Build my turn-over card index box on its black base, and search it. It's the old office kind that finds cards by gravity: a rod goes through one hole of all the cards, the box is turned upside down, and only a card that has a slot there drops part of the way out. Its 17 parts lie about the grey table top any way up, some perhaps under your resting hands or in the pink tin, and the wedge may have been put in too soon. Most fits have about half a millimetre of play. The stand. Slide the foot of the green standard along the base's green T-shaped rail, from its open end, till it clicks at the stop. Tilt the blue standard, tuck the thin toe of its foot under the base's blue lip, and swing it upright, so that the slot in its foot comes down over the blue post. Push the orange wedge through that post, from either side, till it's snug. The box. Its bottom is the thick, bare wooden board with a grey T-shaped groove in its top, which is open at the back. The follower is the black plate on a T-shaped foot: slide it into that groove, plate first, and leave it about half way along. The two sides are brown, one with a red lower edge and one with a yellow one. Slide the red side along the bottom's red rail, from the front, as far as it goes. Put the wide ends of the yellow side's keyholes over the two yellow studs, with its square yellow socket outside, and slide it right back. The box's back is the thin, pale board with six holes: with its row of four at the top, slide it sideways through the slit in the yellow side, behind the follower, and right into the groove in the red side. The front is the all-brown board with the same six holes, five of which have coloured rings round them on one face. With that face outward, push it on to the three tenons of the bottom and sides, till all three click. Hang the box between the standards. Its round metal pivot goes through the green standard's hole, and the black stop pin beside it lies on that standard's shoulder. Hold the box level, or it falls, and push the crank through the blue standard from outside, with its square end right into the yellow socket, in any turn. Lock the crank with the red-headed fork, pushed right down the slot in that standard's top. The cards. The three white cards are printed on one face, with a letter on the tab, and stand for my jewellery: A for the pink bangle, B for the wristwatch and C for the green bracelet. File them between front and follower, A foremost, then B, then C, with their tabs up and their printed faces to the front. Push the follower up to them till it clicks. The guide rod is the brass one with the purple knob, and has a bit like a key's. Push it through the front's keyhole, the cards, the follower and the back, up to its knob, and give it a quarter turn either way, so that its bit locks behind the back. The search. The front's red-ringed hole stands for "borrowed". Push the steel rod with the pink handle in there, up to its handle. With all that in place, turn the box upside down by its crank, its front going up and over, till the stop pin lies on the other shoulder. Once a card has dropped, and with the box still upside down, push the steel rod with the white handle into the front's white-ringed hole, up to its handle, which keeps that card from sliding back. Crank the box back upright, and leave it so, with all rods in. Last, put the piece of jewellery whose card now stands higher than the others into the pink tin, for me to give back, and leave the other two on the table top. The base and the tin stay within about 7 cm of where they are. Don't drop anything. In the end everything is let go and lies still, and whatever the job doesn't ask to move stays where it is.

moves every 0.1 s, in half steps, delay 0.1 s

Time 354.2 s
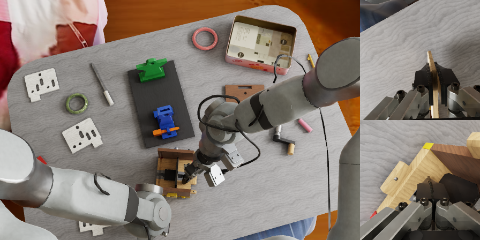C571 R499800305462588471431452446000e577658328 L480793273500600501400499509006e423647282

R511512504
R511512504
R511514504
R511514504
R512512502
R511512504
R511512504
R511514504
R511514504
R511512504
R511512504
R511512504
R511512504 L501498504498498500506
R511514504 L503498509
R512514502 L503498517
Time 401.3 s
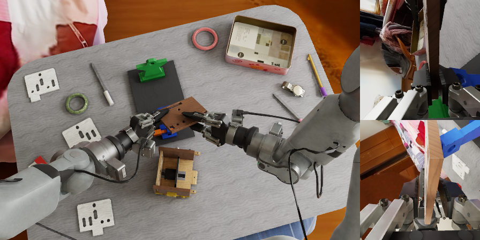C571 R499762342411524540502587451025e587657326 L490765348568536564502587450008e391679251

hold
R500500500498500500476
R500500500498500500476
R500498500500500500486
R500498500500500500493
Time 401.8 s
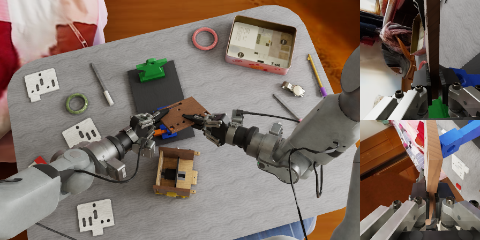C571 R499762342412525540502587450008e587657326 L490765348568536564502587450008e391679251

R500498500500500500493
R500500500500500500493
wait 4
L500502500500500500514
L500502500500500500512
L500500500500500500509
hold
hold
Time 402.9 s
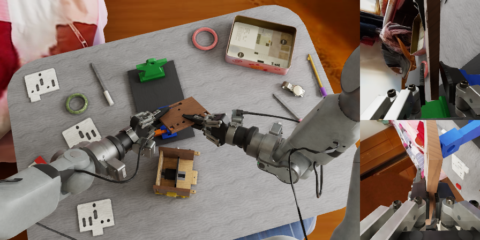C571 R499762342412525539502587450008e587657326 L490765348568536564502587450019e391679250

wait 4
L490496490
L481490480
L479490480
L488496488
L492498490e498486498
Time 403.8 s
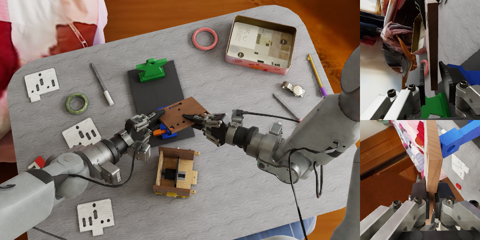C571 R499762342412525539502587450008e587657326 L487763346568535565502587450019e389677247

L490496488e499484496
L490494490
L490496490
L490496490
L490496490
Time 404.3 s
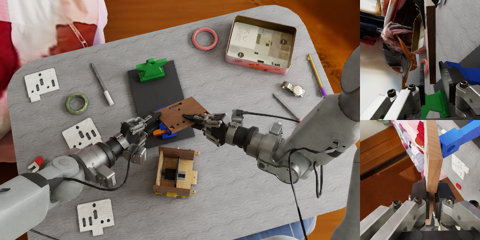C571 R499762342412525539502587450008e587657326 L485762343568535565502587450019e388675244

L491498492
L497500495
hold
hold
hold
R526490501496490489493 L491512472508512501482
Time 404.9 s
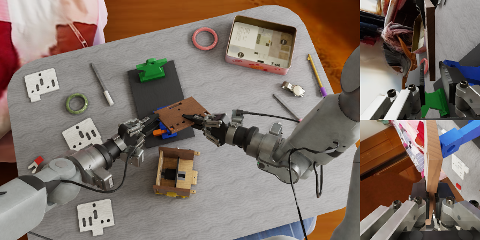C571 R499762342412525539502587450008e587655326 L483761342568535565502587450019e388675242

R552482503492480478493 L483522446516524503482
R544482514499488486493 L476524465508514503490
R543482510499488486493e478434476 L479536470509514504500
R555484498492482478493e471418466 L485542459518524503500
R541482509497488483493 L481544468508514503500
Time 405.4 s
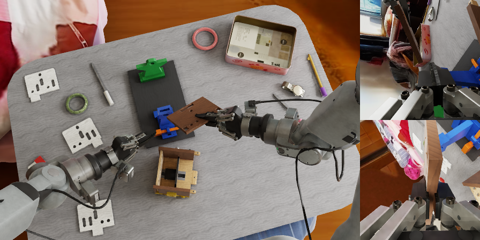C571 R507760341411537527518582446008e586642321 L482764333577530557493592460000e387676240

R544484506497488485493 L482546474508514503500e511508530
R556486492492480478493 L488548465516526503500e518512548
R543486508499488484493 L484548473509516506500
R540486501499488486493e515464470 L482550476509514506500
R554492479492482478493e523458463 L488554465515524505500
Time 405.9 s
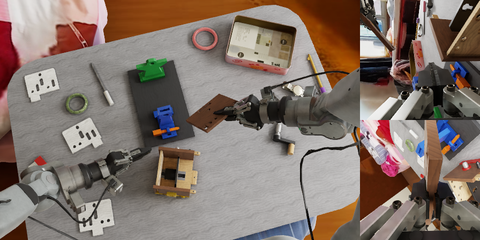C571 R520756340416554511541574446008e583626313 L478776324586526544484595474000e390681247

R539486499499488486493 L485546479509516504500e524514549
R532492489497488485493 L485548479509516504500e529514556
R545502465491480480493e515474472 L486558467515526505500
R534498482497486485493e537482474 L486548477509516506500
R516502480496488487493e509486485 L507538493503508505500
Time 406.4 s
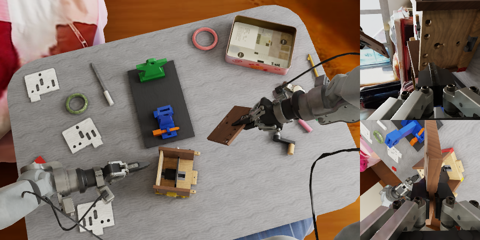C571 R531756333426567495560562449008e587619306 L477786317592524530479597490000e395686257

R517520452492480478493 L531530499506508501500e532514546
R504528446492478476493 L539520499504506499500e534508549
R489534445490478476493e475500506 L531516495
R479544447488476476493e473512516 L516506501
R468544454490476478493 L508502501
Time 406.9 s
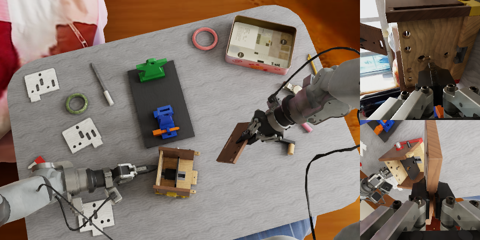C571 R534763322444580478579543457008e583617305 L482792316593524526476597494000e401690266

R462546461490476476493 Le513490519
R464548463490476476493e434528527 Le514490523
R461550469490474476493e450538530
R452548473490476478493
R449548477490476476493
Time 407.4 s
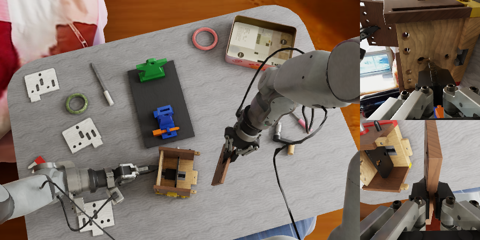C571 R526775312470587460594520472008e566624312 L483793316593524526476597493000e403689269

R459544479492478478493e439550524 Le510492514
R470528489496486487493e484540522 Le511490516
R474524495497490491493
R476526496495492493493
R477526494495492493493e502540523
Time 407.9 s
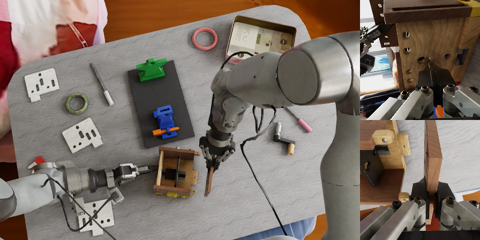C571 R518784308490587452599504486008e554634316 L483792316593524526477597493000e405688271

R484520497497494493493e524538525
R484508499
R488508500 Le508494510
R494512501e537524519 Le508492512
R494514501e549532523
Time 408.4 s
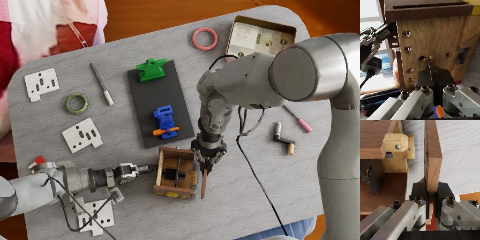C571 R515788307495587450599499489008e555641320 L483792316593524526477597494000e405688271

R488510498
R488510498
R494512501e536530515
R496508501e548534517
R492502499
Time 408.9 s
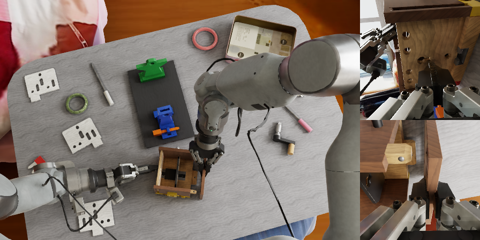C571 R515791308496587450599499489008e562647324 L483792316593524526477597494000e406688272

R492500499
hold
hold
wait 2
R494500501500500500504
R488500500
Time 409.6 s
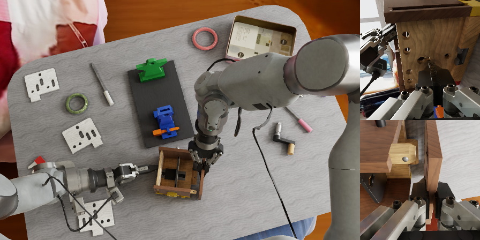C571 R514791307495586450599500489008e566649325 L483792316593524526477597494000e406688272

R490500500e531524510
R490500500e543532512
R486500500
R486500500
R492500501e521520506
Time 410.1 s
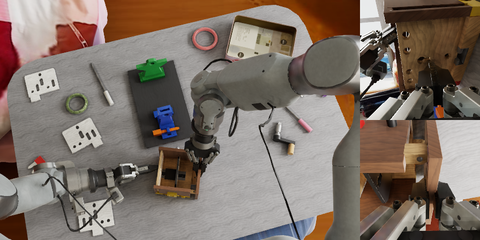C571 R511791308495587450599500489008e570653327 L483792316593524526477597494000e406688272

R490500500e525526507
R490500500
R492500499
R496500499
R496500499
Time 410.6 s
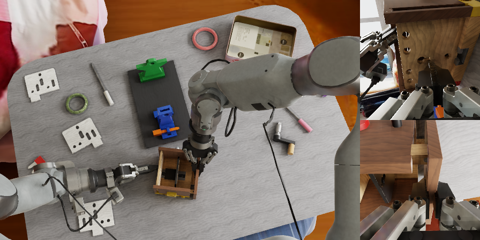C571 R510791308495586450599499489008e573657327 L483792316593524526477597494000e406688272

R496500499
R496500499
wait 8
R492500501502500502490
R487500502
R484502501
R481502503e508518503
R477502502e509522504
R481500503
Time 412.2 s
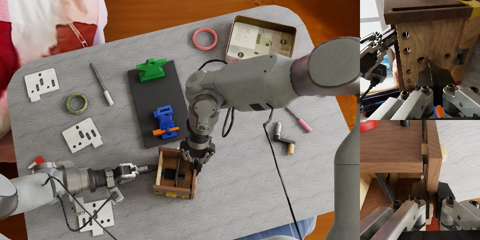C571 R508791308495587451599500490008e573658328 L483792316593524526477597494000e406688272

R491500503
R492500501
R492500501
R492500501
R492500501
R492500501
R492500501
R492500501
R492500501
R492500501
R492500501
R492500501
R492500501
R496500501502500500514
R500500500500500500512
R500500498500500500509
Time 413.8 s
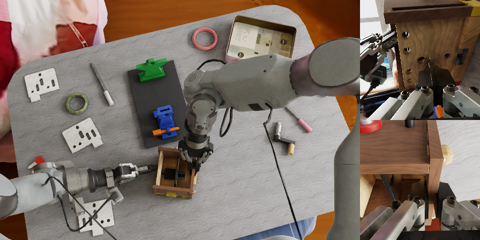C571 R507791308495587451599500489010e573660328 L483792316593524526476597494000e406688272

hold
R505472515
R507446530
R503432543e532476493
R501432543e534482494
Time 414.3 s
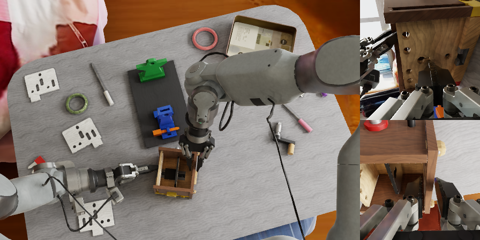C571 R508784312495587450599499490019e575656327 L483792316593524526477597494000e406688272

R498460524
R498486510
hold
hold
hold
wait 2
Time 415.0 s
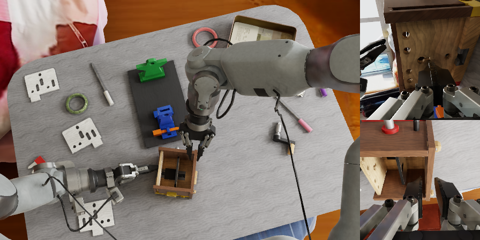C571 R508778316495587451599500489019e580654326 L483792316593524526477597494000e406688272

hold
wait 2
R526502513508502499513 L486498498
R555504524516504499513 L474496495
R568502528518504499509 L466496498
R542500514510502500500 L475496502
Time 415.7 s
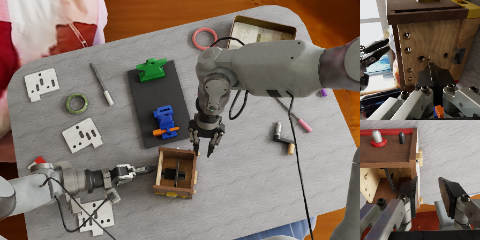C571 R513778319494590457599500488029e584652325 L481792315594524526477597494000e405687271

R540502513510502500500 L472488497
R555508524516504501500 L463480491
R568508526516506499500 L455476492
R543504512510502500500e511464484 L470484495
R538504513512502500500e501458482 L473472493
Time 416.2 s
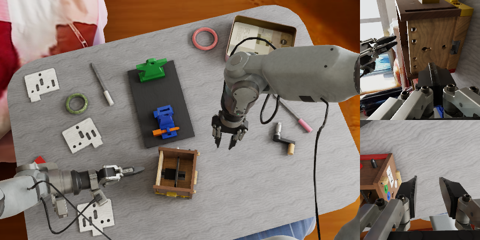C571 R528780325493595469599502484031e597648321 L473789314594524526477597494000e402684269

R559508525517504497500 L468456486
R570512527517506497500 L462444487
R542506514510502500500e501468484 L477462492e474470463
R540506515510502500500e487458483 L475464490e471474456
R558510527517504497500 L468456486
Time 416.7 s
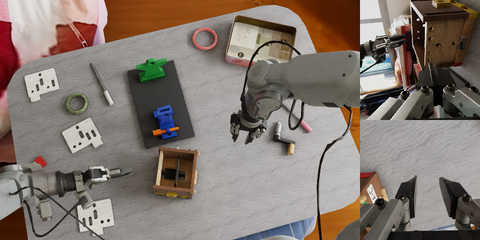C571 R540782331492598482598504482031e600639315 L465779310594525525476597493000e397676262

R572514527519506497500 L459448489
R550508515513502498500e417436485 L475464492
R556508518513502496500e417452489 L472468489e479480458
R565512526515504497500 L463464481e477478447
R579516526517504495500 L452456485
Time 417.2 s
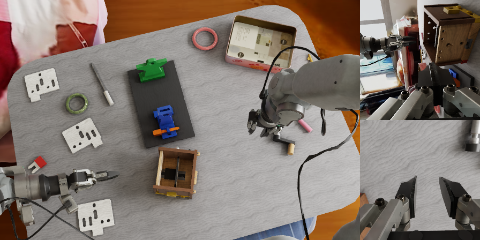C571 R551784336491599495598508479031e586626312 L459771307594525525476597493000e393670253

R550510517511502496500e433488498 L471468493
R549510511509502495500 L473482491
R546512518513504498500 L470488487
R551514513511504498500 L466490488
R537510511508502499500e466510508 L471492491e489500470
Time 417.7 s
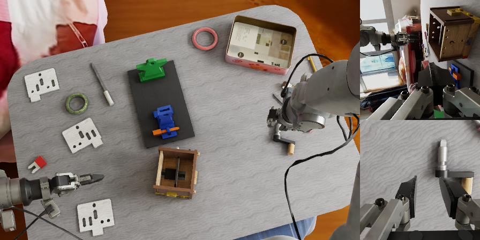C571 R566787343493599509597509476031e574624312 L449764303594524525477597494000e389666245

R529508507507500497500e473508505 L481494495e491502472
R517512505 L491494503
R509516504
R507516507502500500500
R507514507e478516510
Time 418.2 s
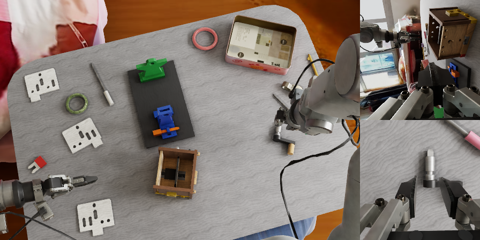C571 R571789344494599512597508476031e570626313 L446763302593525526476597494000e388666242

R505512505502500500500e472514509
R507512505
R507512505502500498500
R505510507 Le496504487
R502506502 Le496504487
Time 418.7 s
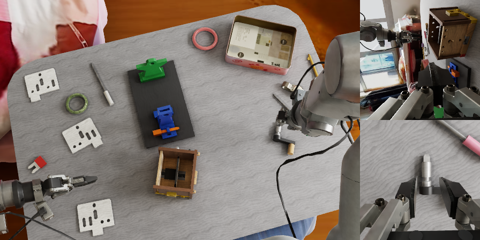C571 R573793345495599514597509476031e566629316 L446763302593524526476597494000e388666242

Re487504502
Re488502500 L500504498
L501504496
hold
hold
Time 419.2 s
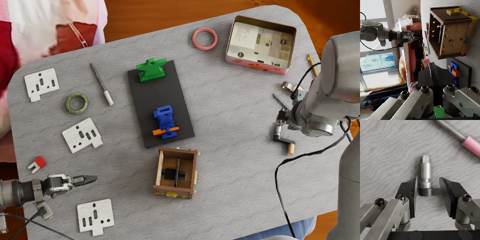C571 R573793346495599514597509475031e565630316 L446763302593524526477597494000e388666240

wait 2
R497516506
R497530508502500502500
R495530505
R498526502e485526514
R495522503e482524511
R500520502
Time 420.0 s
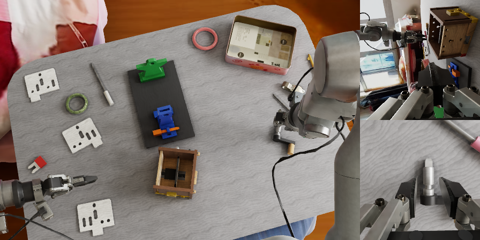C571 R572799347493599515596510475031e564635319 L446763302593524526477597494000e388666240

R502516502
R499512504
R497508504
R497508504
R498510502
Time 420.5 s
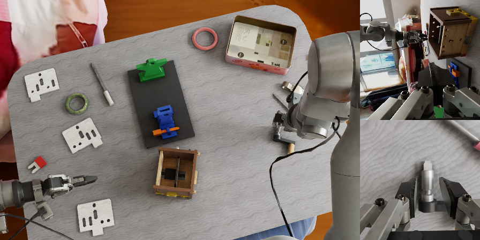C571 R573802347494599515597510476031e563639321 L446763302593524526477597494000e388666240

R498512502e489514504
R498508502e489508502
hold
hold
hold
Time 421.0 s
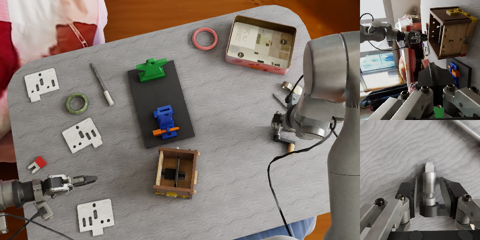C571 R572804348494599515596510476031e562641322 L446763302593524526477597494000e388666240

hold
R500500500500500500470
R500500500500500500470
R500500500500500500481
R500500500500500500487
R500500500500500500487
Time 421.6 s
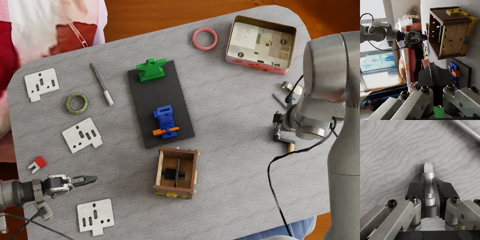C571 R572804348494599515596510476015e562640321 L446763302593524526477597494000e388667240

R500500500500500500487
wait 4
R500476500 L513496508489490492532
R500454500 L527492517480480484532
R487440502497506508490 L536492515477480480525
R471438501493514517490 L538490513477480480507
R462450506492520525490 L538492515479480480500
R456464506491522529490 L538490515480480478500
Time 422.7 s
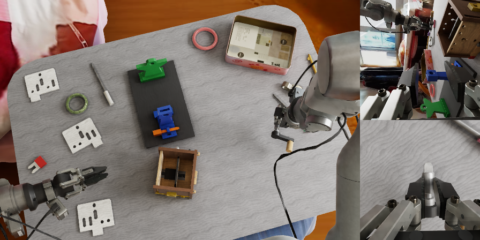C571 R568793347486598511593517469015e566631317 L453761306591517539493596474032e387668240

R456472506491522529490 L538492513477480480500e506494521
R452472510491522529490 L538490513477480480500e509490528
R452472508491522529490 L540490513477480480500
R452472508491522529490 L538490515477480480500
R454474506489522528490 L540490513477480480500
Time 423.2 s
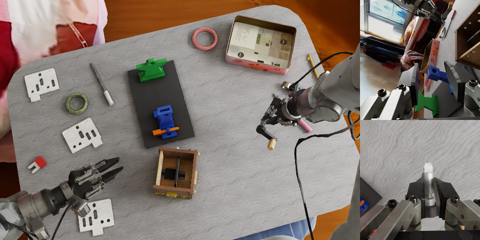C571 R557786347465593507580534450015e577628315 L460759311584510553516589458032e388667243

R452474508489522528490 L540490513479480480500e512494533
R452474508491522529490e568512494 L540492513479480480500e516494537
R452474506491522529490e579516492 L540492513477480480500
R450472505489522530490 L541494511477480480500
R448472505489522530490 L543492512477482480500
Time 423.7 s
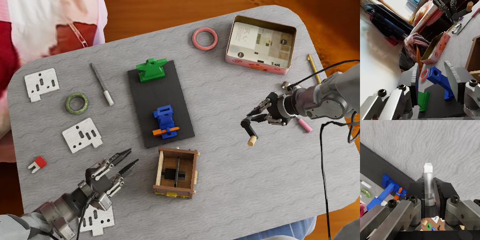C571 R546780348443582507556545431015e592631314 L469757316573508567541574447032e391667249

R453478504489522528490e577534489 L542492514477482480500
R451480501489522528490e590542484 L542490516480480478500
R447476503490522531490 L542492514480480478500
R445478500489520530490 L540492515477480480500e503516507
R450482497487522530490e570558486 L542490516479480480500e500518502
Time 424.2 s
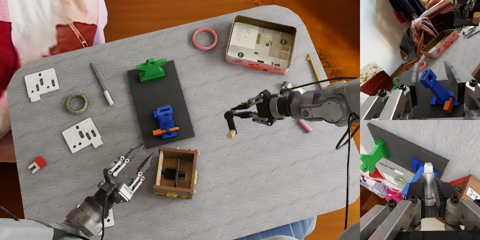C571 R532773350424563514525549416015e610640311 L479757320559512580565551444032e394669255

R449484499489522528490e578568481 L542488516480478478500
R447480501489522530490 L544492516480480478500
R443480500489520530490 L544492516480480478500
R448486497487522530490e538572494 L542492516480480478500e503532507
R448490495487522530490e542582491 L544492514480480478500e501536504
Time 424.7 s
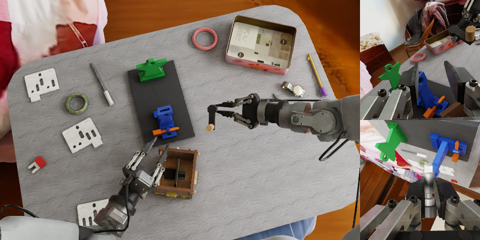C571 R520769351414545524498544410015e621653310 L487756325546518587582529451032e396673260

R450490497489520528490 L539492519481480480500
R454490498490516525490 L537492519485484483500
R464496496491512519490e513554498 L530492515488488486500
R472498495494510513490e520554489 L522498516493494493500
R480496498496508511490 L513500517
